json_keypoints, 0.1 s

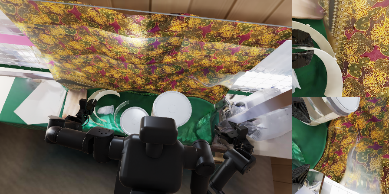R 261 -446 360, 75 30 -59, 35 -94 -4, 95. L 378 494 131, 79 -8 -61, -9 -100 1, 7. Camera -32 41 1500, 34 2 -94, 12 -99 2
{"right": {"points": [170.7, -481.8, 430.6, 240.9, -392.1, 362.0, 280.6, -499.5, 357.8]}, "left": {"points": [283.9, 503.5, 204.3, 377.1, 480.6, 130.9, 379.6, 507.4, 130.7]}}

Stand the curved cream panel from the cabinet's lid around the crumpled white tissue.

{"left": {"points": [281.1, 508.0, 199.7, 374.3, 488.9, 126.0, 376.2, 508.8, 125.9]}}
